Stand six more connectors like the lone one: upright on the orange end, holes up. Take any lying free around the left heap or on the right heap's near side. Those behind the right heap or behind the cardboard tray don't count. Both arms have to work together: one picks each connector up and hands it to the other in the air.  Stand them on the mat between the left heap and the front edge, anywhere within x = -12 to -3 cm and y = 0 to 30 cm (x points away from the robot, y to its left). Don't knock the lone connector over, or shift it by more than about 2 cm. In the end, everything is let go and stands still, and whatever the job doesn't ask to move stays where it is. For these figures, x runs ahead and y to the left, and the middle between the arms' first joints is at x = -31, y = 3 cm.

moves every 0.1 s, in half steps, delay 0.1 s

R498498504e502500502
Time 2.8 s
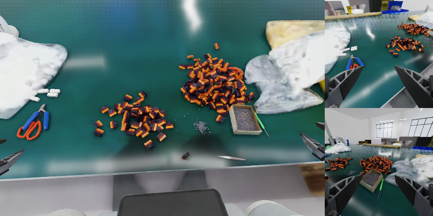C561 R632632299450527582586502552080e614602187 L382634285537560571589499454080e408615182

R492494517502498502500e507500509
R480486538503496506500e516500522
R468478559503492508500e525498535
R454472574503490510500e531496548
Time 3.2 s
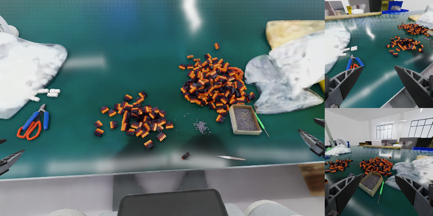C561 R629630305447523582585504553080e617601191 L382634285537560571589499454080e408615182

R439466588503486510500e536494558
R423462599503484512500e539492570
R406456607503482514500e540490581
R390454607498480516500e539484593
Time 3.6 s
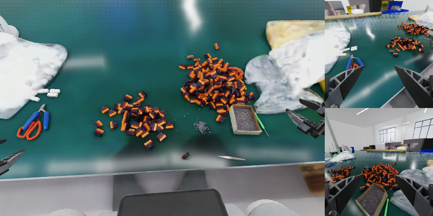C561 R616623324439516578579511560080e624600203 L382634285537560571589499454080e408615182

R372452607494478515500e536478602
R356454604493476513500e529472612
R339458596489472511500e522466621
R324464584485472507500e511458626
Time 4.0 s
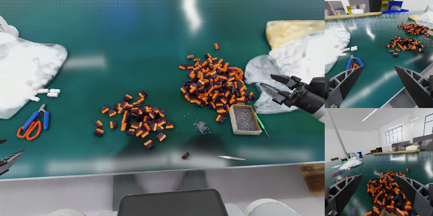C561 R591614344427513568568524569080e629595223 L382634285537560571589499454080e408615182

R312470571482472502500e501452629
R302486550478470500500e487446629
R296514529470470495500e475442628
R298504513473472487500e459430624
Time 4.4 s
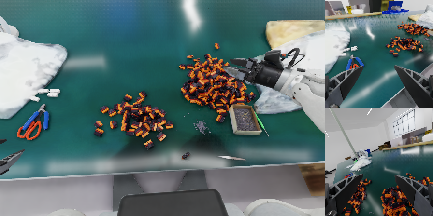C561 R555614356417522552556538573080e627585247 L382634285537560571589499454080e408615182

R299502495478472480500e445424619
R310532470475472473500e432424610
R326550454473474469500e419422600
R346564438474476463500e408422589
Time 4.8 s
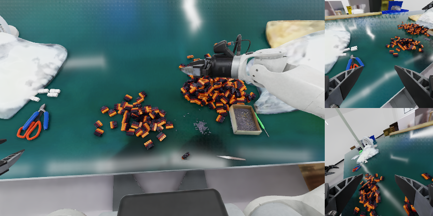C561 R519618353416543532551544574080e615571268 L382634285537560571589499454080e408615182

R367574426474478457500e399424578
R390580418479478454500e393426565
R416586415483480450500e388432553
R442588416485484448500e385436538
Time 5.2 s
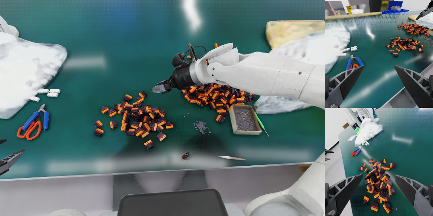C561 R498635338431571513556541572080e596558281 L382634285537560571589499454080e408615182

R464584418487486448500e384442528
R488580422489486449500e387450518
R503574430493488449500e392458509
R518566440497490451500e397464501
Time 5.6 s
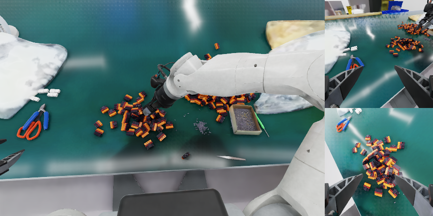C561 R495651324459591502563526573080e575548285 L382634285537560571589499454080e408615182

R526556446499490456500e404470496
R533546455498492458500e414478491
R534536463500492464500e425484490
R531528473501494470500e437488489
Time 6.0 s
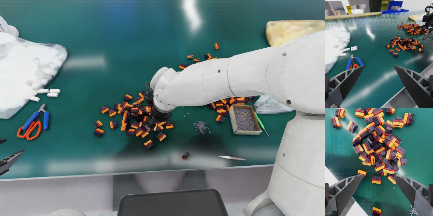C561 R501660315486599500564509576080e559543285 L382634285537560571589499454080e408615182

R528522481501496474500e449492489
R522516486502496482500e463494492
R513508493501498490500e479496494
R506502497e490498497
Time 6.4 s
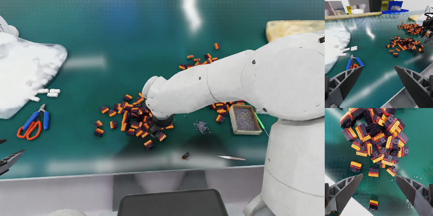C561 R506663312499600500563501577080e551542283 L382634285537560571589499454080e408615182

hold
hold
hold
hold
R495508485500502498465
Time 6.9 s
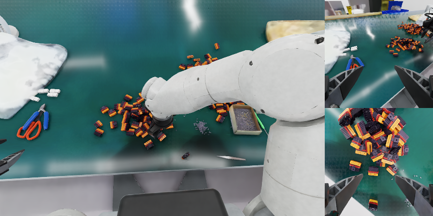C561 R506663312500600500563500577080e550542283 L382634285537560571589499454080e408615182

R491514471500506500465
R491524471500508500477
R494530481500508500495
R499532490500510498500
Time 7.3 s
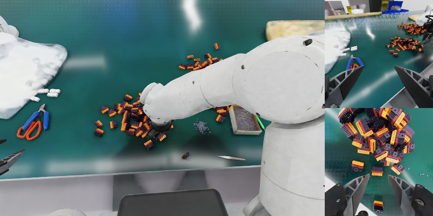C561 R504667308499600501568500574045e547542283 L382634285537560571589499454080e408615182

R501530492498510498500
R500528496500506500500
R500524500
R500516498
